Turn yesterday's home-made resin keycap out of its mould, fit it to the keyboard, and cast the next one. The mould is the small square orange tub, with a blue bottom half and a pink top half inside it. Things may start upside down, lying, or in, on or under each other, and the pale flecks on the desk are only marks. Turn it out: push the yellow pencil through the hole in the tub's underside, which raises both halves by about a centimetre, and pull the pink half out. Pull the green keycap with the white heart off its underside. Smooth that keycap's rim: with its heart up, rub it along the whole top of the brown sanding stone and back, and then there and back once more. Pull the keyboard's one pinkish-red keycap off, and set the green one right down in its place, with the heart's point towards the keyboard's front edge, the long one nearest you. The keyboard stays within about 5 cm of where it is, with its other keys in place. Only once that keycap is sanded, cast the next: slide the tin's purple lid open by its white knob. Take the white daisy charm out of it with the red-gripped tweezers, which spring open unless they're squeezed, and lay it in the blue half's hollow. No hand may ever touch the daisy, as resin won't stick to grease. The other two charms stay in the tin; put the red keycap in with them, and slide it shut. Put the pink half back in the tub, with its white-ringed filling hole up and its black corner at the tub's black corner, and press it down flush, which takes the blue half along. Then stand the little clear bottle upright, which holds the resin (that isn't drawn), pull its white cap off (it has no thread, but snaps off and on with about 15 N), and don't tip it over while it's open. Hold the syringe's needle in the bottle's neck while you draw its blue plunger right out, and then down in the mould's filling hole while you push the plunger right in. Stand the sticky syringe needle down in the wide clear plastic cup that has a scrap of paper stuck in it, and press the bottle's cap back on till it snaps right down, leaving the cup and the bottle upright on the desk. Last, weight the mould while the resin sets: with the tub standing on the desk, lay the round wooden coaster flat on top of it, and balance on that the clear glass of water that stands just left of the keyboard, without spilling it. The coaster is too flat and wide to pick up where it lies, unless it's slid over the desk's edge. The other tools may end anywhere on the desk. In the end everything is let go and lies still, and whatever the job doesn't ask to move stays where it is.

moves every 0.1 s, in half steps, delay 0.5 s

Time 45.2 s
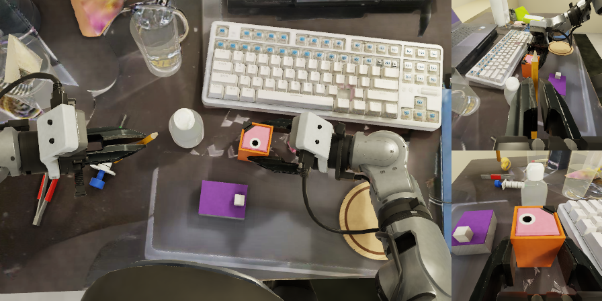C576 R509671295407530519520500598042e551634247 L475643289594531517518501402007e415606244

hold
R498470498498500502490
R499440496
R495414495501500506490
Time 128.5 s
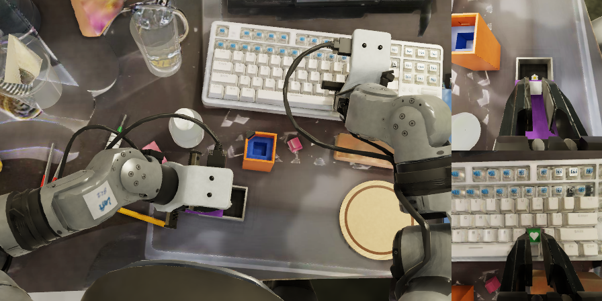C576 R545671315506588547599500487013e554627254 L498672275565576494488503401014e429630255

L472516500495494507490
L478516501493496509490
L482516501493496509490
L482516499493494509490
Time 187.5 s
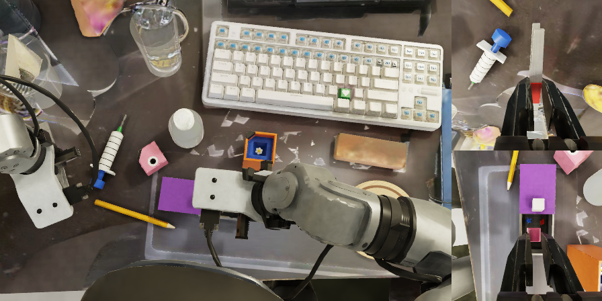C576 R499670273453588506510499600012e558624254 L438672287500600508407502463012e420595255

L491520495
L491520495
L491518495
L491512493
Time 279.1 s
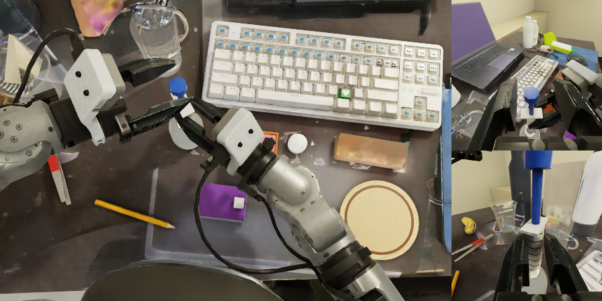C576 R484648302422501563563501578018e545643234 L488626302588521543544499410041e417600249

R496480503 L430476478
R496470503 L421494484
R498462500 L413506487498496498500
R498452500 L443524482500494500500
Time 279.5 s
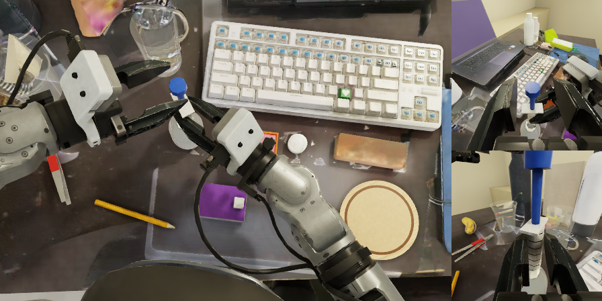C576 R484648302422501563563501578018e545643234 L485626301587523543545500410041e417597248

R498446500 L476540473500492500500
R519458491 L523540468
R537470480 L554532470496496501500
R551482476 L571526473494498501500
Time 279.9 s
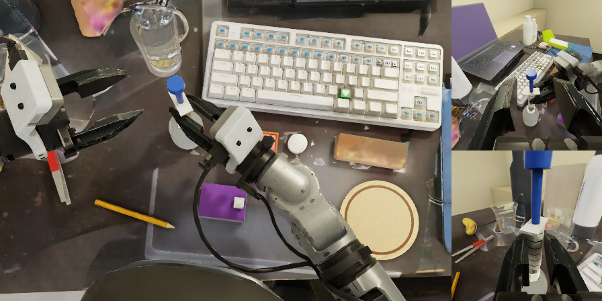C576 R484646303422501562562500578018e545643234 L474621296588522542543500410041e419586241

R532482481 L548524483492498503500
R537492480 L548522485495498505500
R551502474505500503490 L556522483495498505500
R562506470505500503490 L567524478495500505500
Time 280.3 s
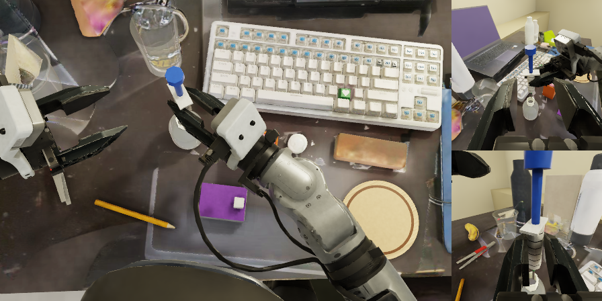C576 R485640302422500562562500578018e548642235 L472624292588519544545501411041e419585241

R543498479507500505490 L546524483495498507500
R538496484507500505490 L538524486497498509500
R536502484 L533522489497498507500
R538510486 L535522489497498507500
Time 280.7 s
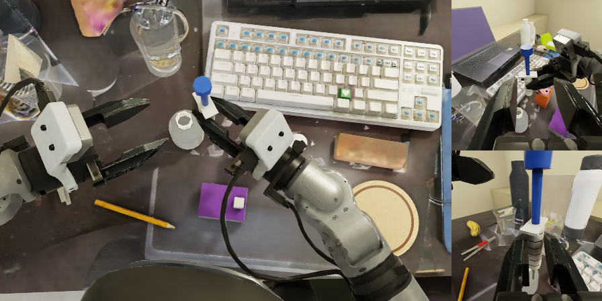C576 R493640299422501563563501578018e553641230 L483625289588517544545500411041e418589243

R531506489 L525522492497498507500
R527506492 L521520491497498507500
R523506494 L513520492497498507500
R521504495 L513518492497500507500
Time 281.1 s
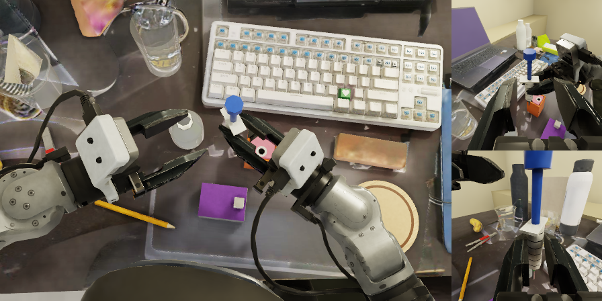C576 R501641294422498562562500578018e556640223 L493625287588517544545500411041e417595246

R521506495 L513518494497500507500
R521506495e498502486 L513518494497500507500
R521506495e496502486 L511518494495498507500
R516504498 L505516495497498505500
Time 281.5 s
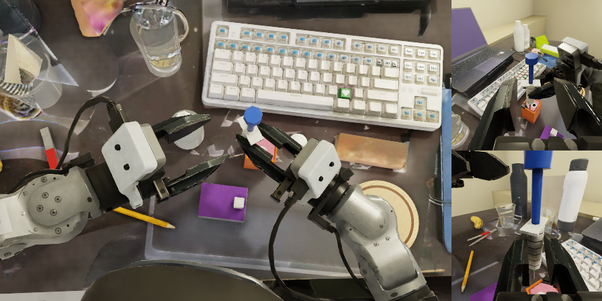C576 R505642292422497562562500578018e558639220 L498626286588517545545500411041e417601248

R510504498 L501516496497498505500
R506502499 L497516496497498505500
R506504499 L497516496497500505500
R504504499 L497516494495500505500
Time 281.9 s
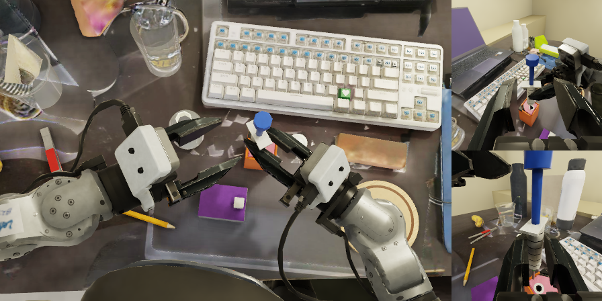C576 R508643291422496562562500579018e558638219 L501627285588517544545501411041e418604250

R504502499 L497516496495500505500
R506504499 L497516496495498505500
R506502499 L497516496495498505500
R504502499 L497514496497500505500
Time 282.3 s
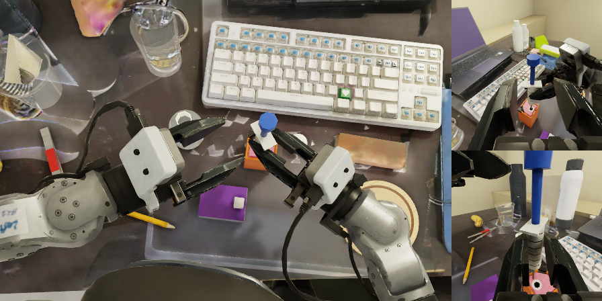C576 R509643291422497562562500578018e558638218 L502627285588517545546501411041e418605251

R504502499 L497514496497500505500
R504502499 L497514496497500505500
R504502499 L497514496497498505500
R504502499 L497514496497498505500
R504502499 L497516496497500505500
L497516496495500505500
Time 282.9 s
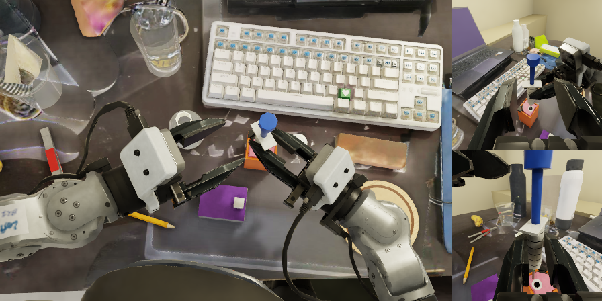C576 R509643291422497562562500578018e558638218 L502627285588517545545501411041e418605251

L497516496497500505500
L496516499495498505500
L496516499495498505500
L496516499495498505500
L496516499497500505500
L498516498497500505500
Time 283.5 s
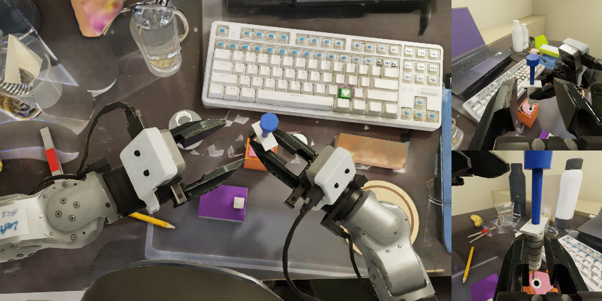C576 R509644291422497562562500578018e558638217 L502626285588517545545501411041e418605251

L498514498
L498512498
L498512498
L498512498
L498512498
L498512498
R503502504 L509498505
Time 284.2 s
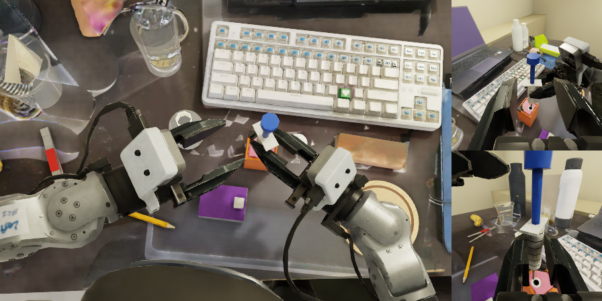C576 R509644291422497563563500578018e558638217 L502627285588518545545501411041e418606252

R507504507 L520482511
R505508505 L524488513
R503508506 L520504509
R500508502 L518516511
R498512502 L519518515
R496512501 L520522515
R496514501 L520520515
R496512501 L515516516
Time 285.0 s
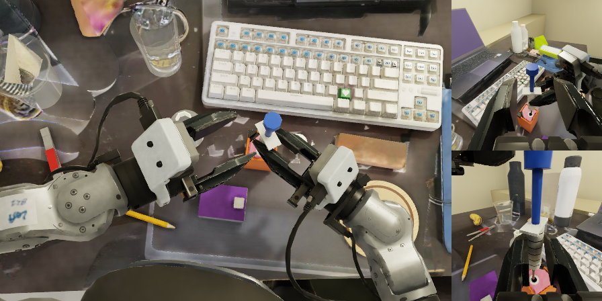C576 R510645291422498563563500578018e558638218 L505625286588518544544501410041e420607255

R496512501 L512514512
R496510501 L510512511
R494510499 L511512508
R494510501 L509510509
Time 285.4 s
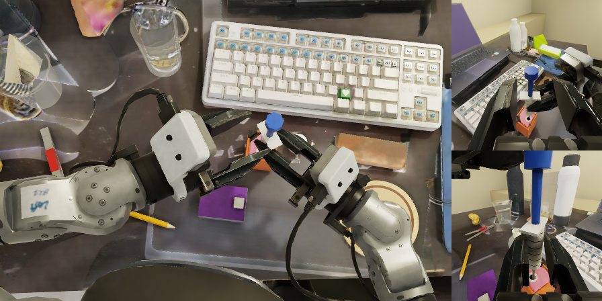C576 R511646292422497563563500578018e557639218 L509627288588519544545499411041e423612258

R494506499 L507506507
R494504499 L507502507
R494502499 L507502507
R494502499 L505500505
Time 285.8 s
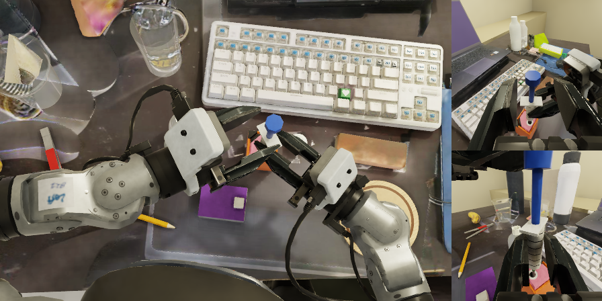C576 R511648292423497563563500577018e556640218 L512630289588519544545499411041e425616261

R494502499
R494500499
R494502501
R494502499
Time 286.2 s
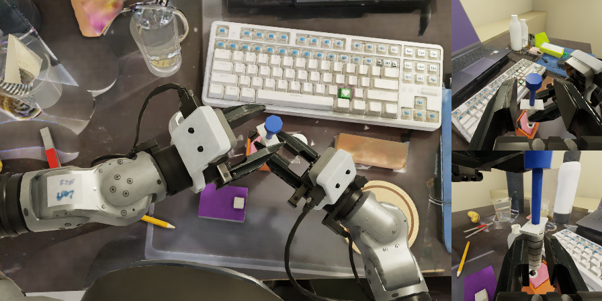C576 R511649292423497563563500577018e556640218 L513631290588520544545499411041e426617262

R496502499
R496500499
R494500499
R494500499
R496500499
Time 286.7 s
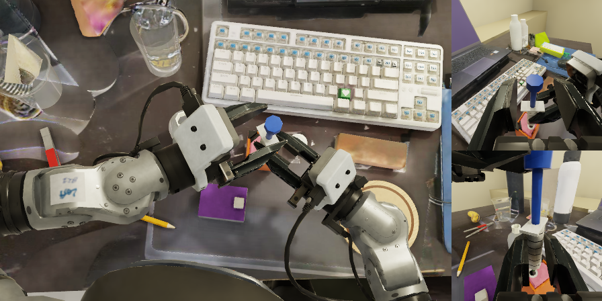C576 R511649292423497563563500578018e556640218 L514631291587520544545499411041e427617262

R496502499
R496500499
R496502499
R496500499
R496500499
R496500499
R496500499
R496502499
R496500499
R496500501
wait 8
L500500500500498500460
L500500500500498500460
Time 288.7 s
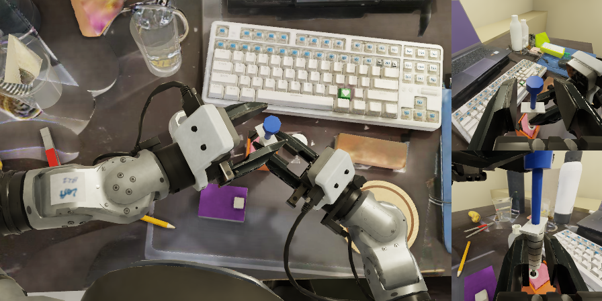C576 R510649292422497563563500578018e556640218 L514631291587520544545500411041e427617262

L502500498500500500473
L502500498500500500482
L502500498500500500482
L500500498500502500482
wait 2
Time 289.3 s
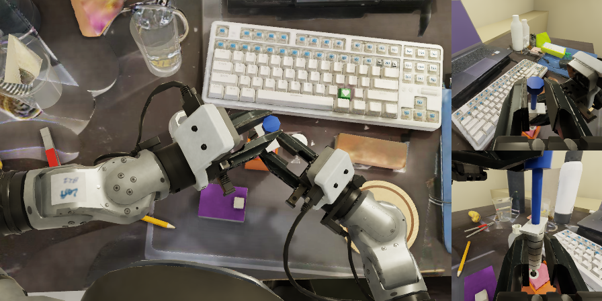C576 R510649292422497563563500578018e556640218 L514631291587520545546500411019e427618262

hold
hold
R500496500500500502490 L500504498
R498492502503500504490 L500510498498500502490
R498488502 L498520498
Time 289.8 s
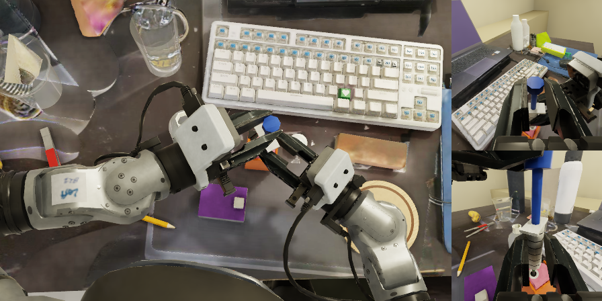C576 R510649292422497563563500578018e556640218 L514631291587520545546500411019e427618262

R498486502505500503490 L498530498495498505490
R500486502 L498536498
R500488502 L498538498
R500488502 L500530498
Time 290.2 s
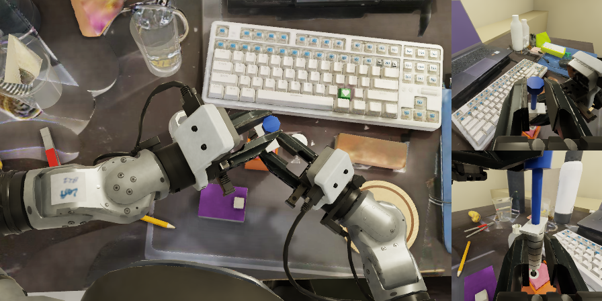C576 R510649292422497563563500578018e556640219 L514631291587520545546501411019e427618262

R500488502 L500528498
R500488502 L500526498
R500488502 L498526498
R500488502 L500522498
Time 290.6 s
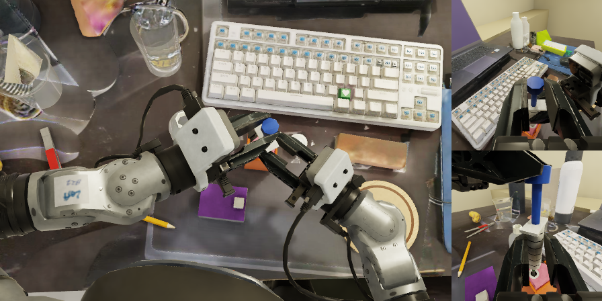C576 R510649292422497562562501578018e555640219 L514634291587520545546500411019e427619262

R500490502 L500522498
R500490502 L500518498
R498492500 L497518496
R498496498 L499512496496500503490
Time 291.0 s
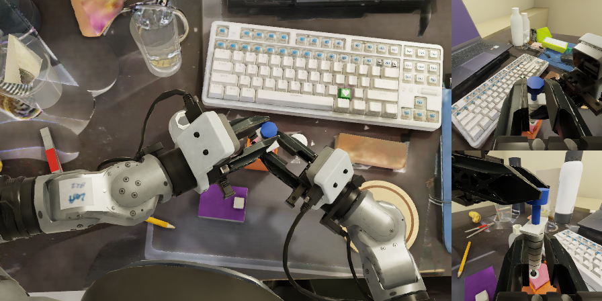C576 R510649292422497562563501578018e555640219 L514638291587521545546500411019e428621261

R498500498500498500490 L499506496498500500490
R500502498 L499506496
L499506496
L499506496
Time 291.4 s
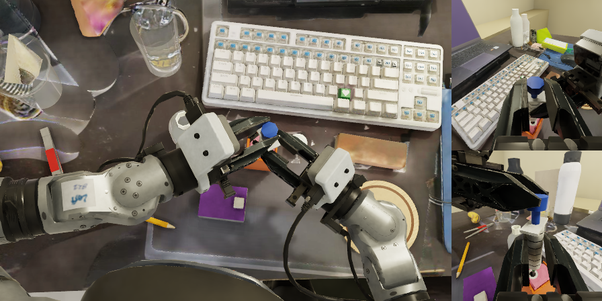C576 R510649292422496563563500578018e555640219 L514638291587520545546501411019e428622261

L499506496
L500508498
L499508496
L500508498
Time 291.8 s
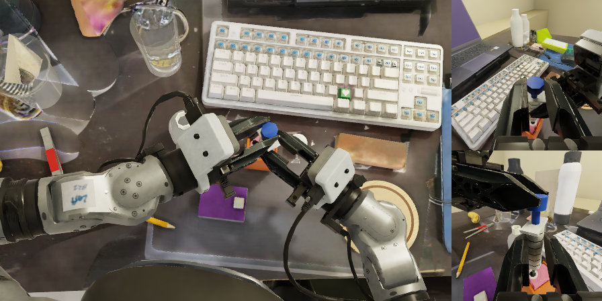C576 R510649292422496563563500578018e555640219 L514638291587519545546501411019e428622261

L500508498
L500506498
L500506498
L500508498
L500506498
L500506498
L500506498
L500506498
L500506498
L500506498
L500506498
L500506498
L500506498
L500506498
L500506498
L500504498
hold
R498494500 L500498498
R498488500 L500494498
R498480500 L500486498
R500474500 L500480498
R500468500 L500474498
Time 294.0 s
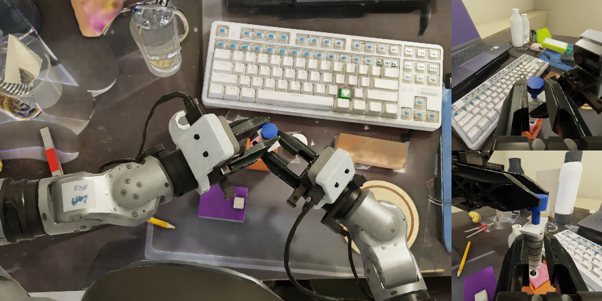C576 R510649292422496562562500578018e556640219 L514639291587519545546500411019e428622261

R500464500 L500470498
R500474500 L500478498
R500484500 L500490498
R500492500
R502492500
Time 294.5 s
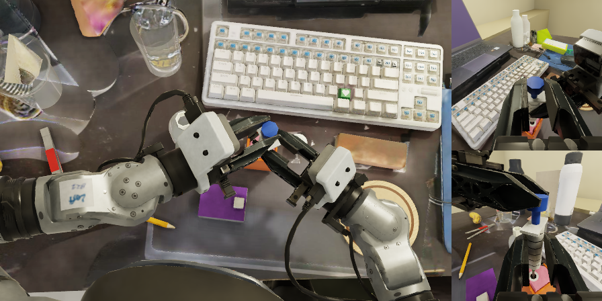C576 R510647292422497562562500578018e556639219 L514637291587520546547500412019e428621261

R500492500
R500492500
R500492502
R502492502
